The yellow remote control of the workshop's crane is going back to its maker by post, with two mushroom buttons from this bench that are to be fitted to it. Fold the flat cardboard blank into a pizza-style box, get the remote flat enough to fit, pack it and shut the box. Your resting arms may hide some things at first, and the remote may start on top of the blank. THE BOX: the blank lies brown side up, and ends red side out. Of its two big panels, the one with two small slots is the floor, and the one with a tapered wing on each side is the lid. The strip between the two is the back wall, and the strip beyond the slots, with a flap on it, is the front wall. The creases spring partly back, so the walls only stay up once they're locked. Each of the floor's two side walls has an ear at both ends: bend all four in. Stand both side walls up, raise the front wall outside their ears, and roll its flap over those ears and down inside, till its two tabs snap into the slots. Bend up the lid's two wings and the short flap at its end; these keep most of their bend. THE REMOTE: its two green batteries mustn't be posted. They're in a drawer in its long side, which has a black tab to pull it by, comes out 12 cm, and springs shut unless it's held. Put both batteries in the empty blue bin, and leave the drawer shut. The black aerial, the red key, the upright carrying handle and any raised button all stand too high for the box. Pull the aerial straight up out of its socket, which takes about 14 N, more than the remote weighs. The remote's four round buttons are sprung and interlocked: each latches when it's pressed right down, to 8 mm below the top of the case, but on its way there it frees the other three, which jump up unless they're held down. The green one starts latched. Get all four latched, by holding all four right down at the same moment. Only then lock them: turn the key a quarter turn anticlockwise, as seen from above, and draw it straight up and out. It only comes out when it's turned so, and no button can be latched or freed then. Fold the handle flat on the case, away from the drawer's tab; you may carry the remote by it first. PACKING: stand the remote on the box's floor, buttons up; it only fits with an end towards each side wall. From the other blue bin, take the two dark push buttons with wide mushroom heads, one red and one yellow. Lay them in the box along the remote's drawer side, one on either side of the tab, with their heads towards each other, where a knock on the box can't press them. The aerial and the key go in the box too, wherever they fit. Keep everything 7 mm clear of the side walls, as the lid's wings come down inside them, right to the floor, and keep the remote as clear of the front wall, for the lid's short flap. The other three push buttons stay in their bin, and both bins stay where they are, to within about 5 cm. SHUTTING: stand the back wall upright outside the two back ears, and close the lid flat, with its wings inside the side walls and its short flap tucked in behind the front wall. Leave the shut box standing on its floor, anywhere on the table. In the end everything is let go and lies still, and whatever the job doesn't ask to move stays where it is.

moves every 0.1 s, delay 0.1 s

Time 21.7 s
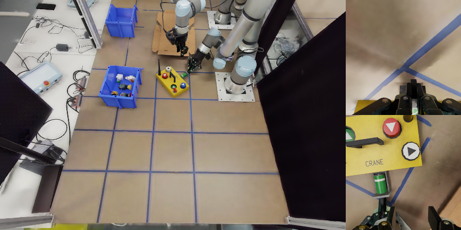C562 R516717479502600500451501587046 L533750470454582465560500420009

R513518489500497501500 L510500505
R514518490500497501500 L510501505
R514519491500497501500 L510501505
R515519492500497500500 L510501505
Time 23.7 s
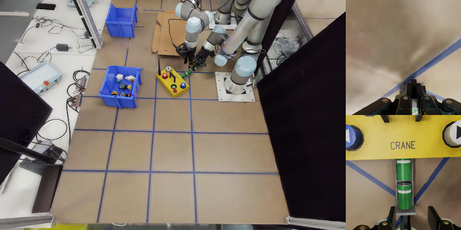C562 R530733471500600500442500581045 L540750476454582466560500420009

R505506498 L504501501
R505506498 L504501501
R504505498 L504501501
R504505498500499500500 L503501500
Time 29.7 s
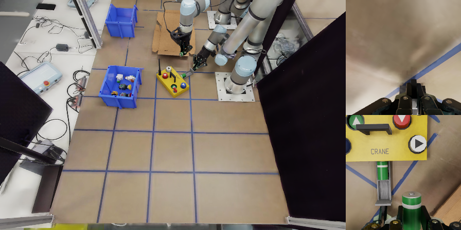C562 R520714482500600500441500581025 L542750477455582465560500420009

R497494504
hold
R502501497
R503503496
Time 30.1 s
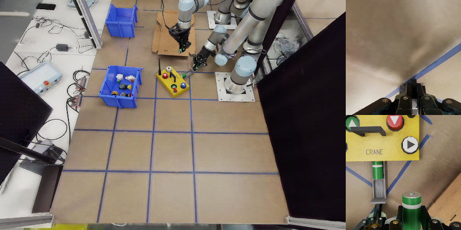C562 R519712484500600500441500581025 L542750477455582465560500420009

R503503496
R503503496
R502503497
R501503498
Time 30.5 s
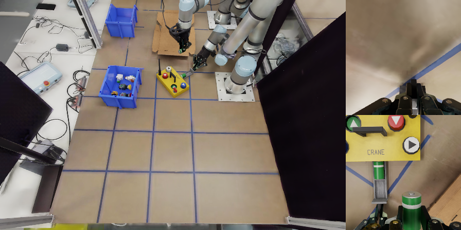C562 R519712483500600500441500581025 L543750477455582465560500420009

R500502499
hold
hold
hold
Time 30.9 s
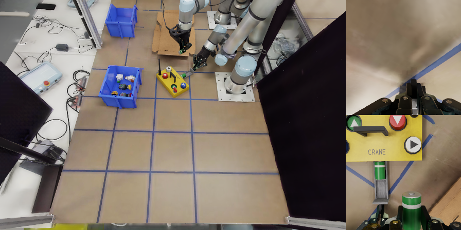C562 R519712483500600500441500581025 L543750477455582465560500420009

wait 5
R489499504500501500490
R460498514500505500490
R417496533500510500490
R368497560500516500490
R384498555500514500490
R353498584500519500490
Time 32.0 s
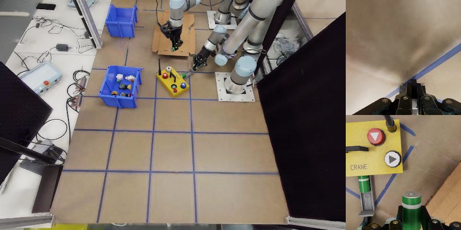C562 R498711492500600500449500586025 L543750477455582465560500420009

R389499568500514500490
R359499603500519500490
R392500584500515500490
R421500565500511500490
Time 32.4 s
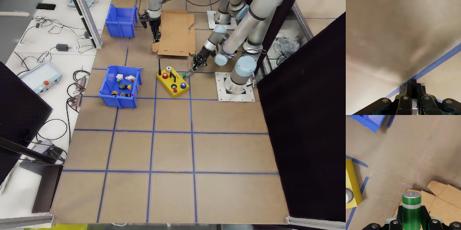C562 R471711508500600500460500591025 L543750477455582465560500420009

R398501601500515500490
R422501581500512500490
R390502632500518500490
R415503608500514500490
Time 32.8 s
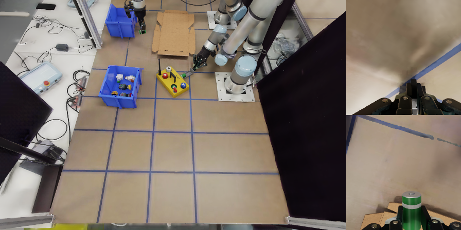C562 R448710529500600500470500595025 L543750477455582465560500420009

R437503583500511499490
R426504617500514499490
R444503592500511499490
R430504635500515500490
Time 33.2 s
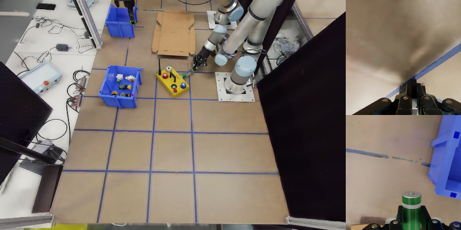C562 R426711557500600500483500599025 L543750477455582465560500420009

R447504607500512500490
R445505631500514500490
R461504599500511500490
R465505605500511500490
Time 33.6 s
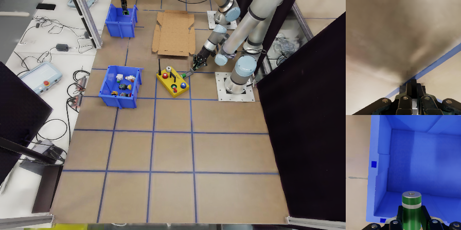C562 R412711586500600500494500600025 L543750477455582465560500420009

R473504588500510500490
R482504565500507500490
R489503542500505500490
R494503522
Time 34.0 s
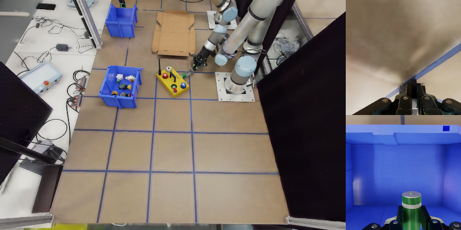C562 R406712604500600500501500600025 L543750477455582465560500420009

R497502510
R498502504
R499502502
R500502500
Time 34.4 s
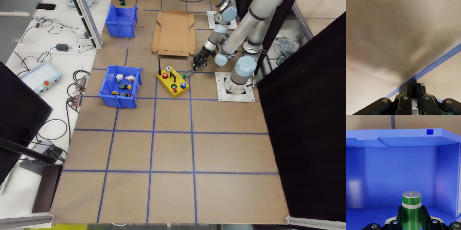C562 R405712608500600500502500600025 L543750477455582465560500420009

hold
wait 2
R500507499
R500512499
R500518500
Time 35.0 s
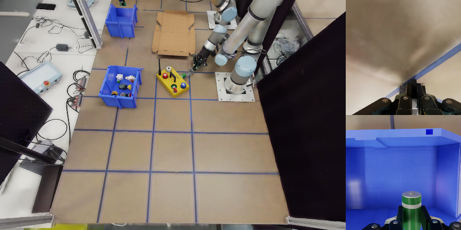C562 R405713608500600500503500600025 L543750477455582465560500420009

R501521500
R501523500
R501524500
R501523500
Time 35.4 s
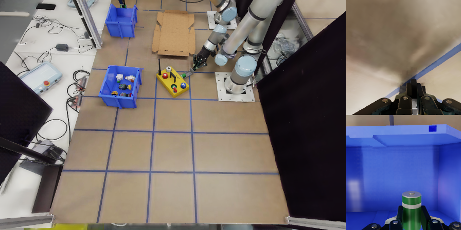C562 R405718608500600500503500600025 L543750477455582465560500420009

R500518501
R500519501
R500519501
R501522501
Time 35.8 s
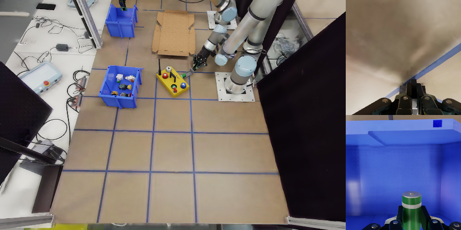C562 R405723608500600500503500600025 L543750477455582465560500420009

R501523501
R501524501
R501525501
R500525501
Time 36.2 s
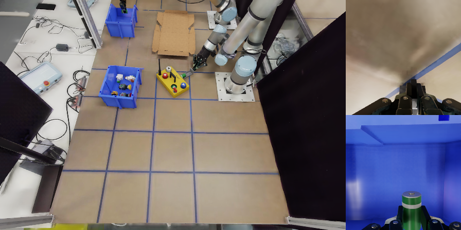C562 R406729608500600500503500600025 L543750477455582465560500420009

R500520501
R500520501
R500520501
R501522501
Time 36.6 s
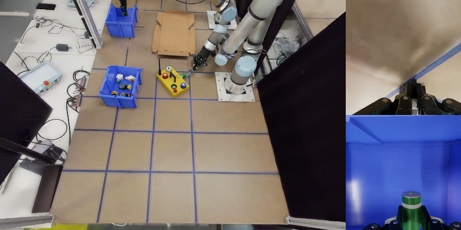C562 R406734608500600500503500600025 L543750477455582465560500420009

R501523502
R501524502
R501524502
R500525501
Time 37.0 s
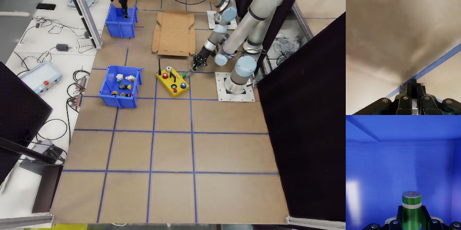C562 R406739608500600500503500600025 L543750477455582465560500420009

R500520501
R500518501
R500516501
R500515501
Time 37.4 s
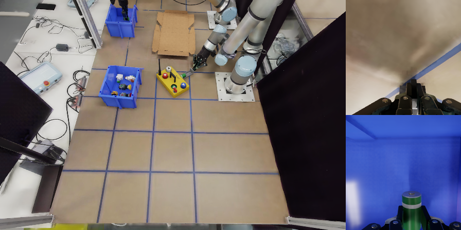C562 R406745609500600500503500600025 L543750477455582465560500420009

R500515501
R500512501
R500508500
R500505500
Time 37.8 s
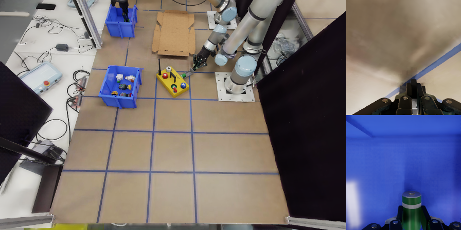C562 R406748609500600500503500600025 L543750477455582465560500420009

R500502500
R500501500500501500514
R500500500500501500511
R500500500500501500511
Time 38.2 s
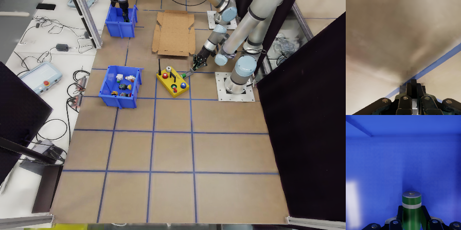C562 R406748609500600500503500600025 L543750477455582465560500420009

R500500500500500500511
R500500500500500500511
hold
hold
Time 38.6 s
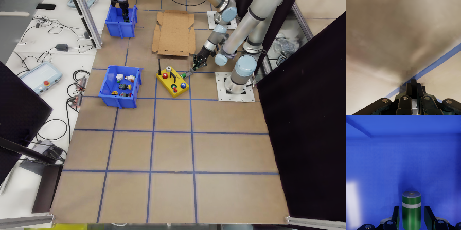C562 R406748609500600500503500600036 L543750477455582465560500420009

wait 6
R500476500
R500453500
R500433500
R499418500
R499414500
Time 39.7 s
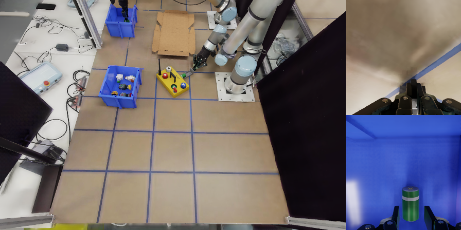C562 R406741609501600500503500600036 L543750477455582465560500420009

R500413500
R500413500
R500413500
R500432500
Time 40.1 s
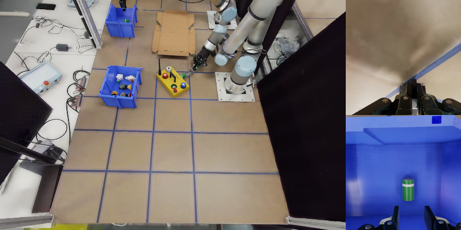C562 R406721609501600500503500600036 L543750477455582465560500420009

R500452500
R500471500
R500484500
R500491500
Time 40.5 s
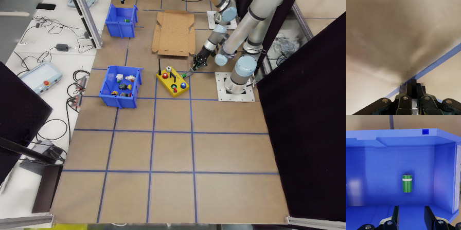C562 R406708609500600500503500600036 L543750477455582465560500420009

R500496500
hold
hold
hold
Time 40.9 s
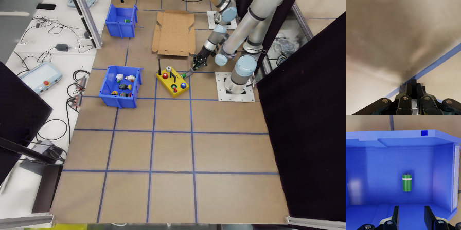C562 R406706609500600500503500600036 L543750477455582465560500420009

hold
hold
hold
hold
R502502490
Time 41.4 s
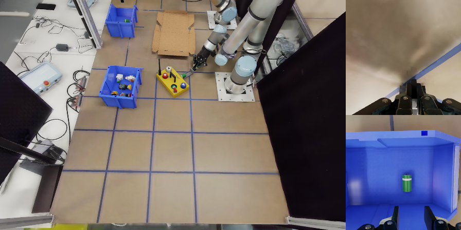C562 R406707609500600500503500600036 L543750477455582465560500420009

R506506462500496500500
R515512418500492500500
R530520367500487500500
R528518382500489500500
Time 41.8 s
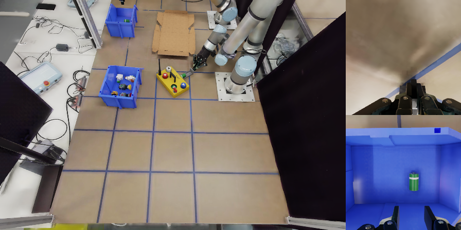C562 R408709597500600500499500600036 L543750477455582465560500420009

R547524347500485500500
R539519384500488500500
R563526348500484500500
R553520382500488500500
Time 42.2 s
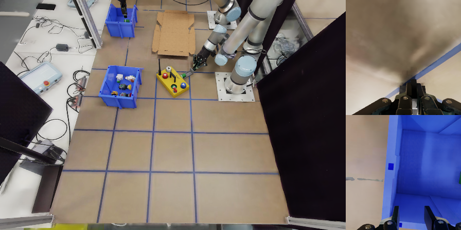C562 R416713568500600500489500599036 L543750477455582465560500420009

R583527346500483500500
R568521381500487500500
R553515412500490500500
R583522385500487500500
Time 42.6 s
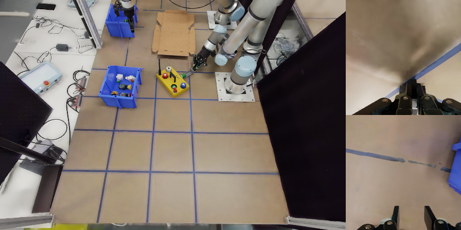C562 R432719536500600500478500597036 L543750477455582465560500420009

R567517411500490500500
R609526375500484500500
R589520402500487500500
R569515427500490500500
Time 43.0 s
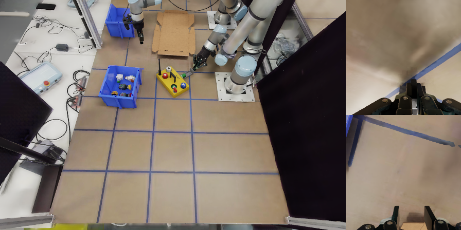C562 R454725508500600500467500594036 L543750477455582465560500420009

R599520411500487500500
R579516432500490500500
R617522411500486500500
R594517431500489500500
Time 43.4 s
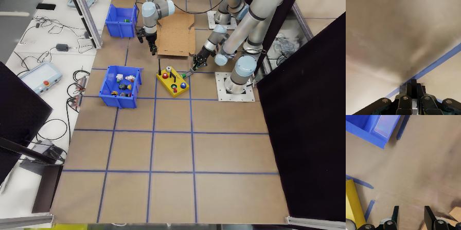C562 R471729491500600500459500591036 L543750477455582465560500420009

R620521424500486500500
R592516444501489500500
R606518443501488500500
R604518449500488500500
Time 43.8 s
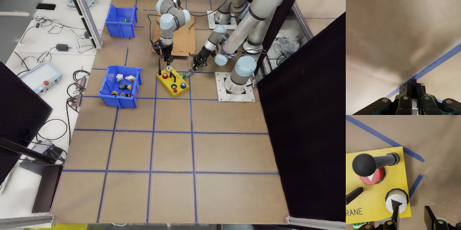C562 R497733474500600500450500586036 L543750477455582465560500420009

R591515459500490500500
R567511471500493500500
R542506483500496500500
R522503491
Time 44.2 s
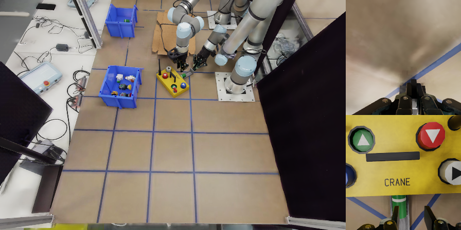C562 R520737463500600500442500582036 L543750477455582465560500420009

R511501495
R505500498
R503500499
hold
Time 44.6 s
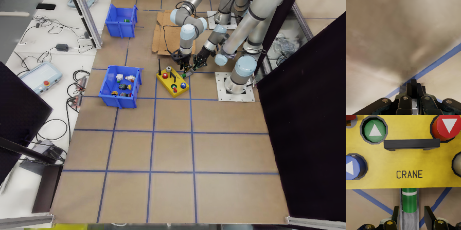C562 R522738462500600500442500581036 L543750477455582465560500420009

hold
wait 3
R499506500 L501500501
R499512500 L502500501
R499515500 L502500502
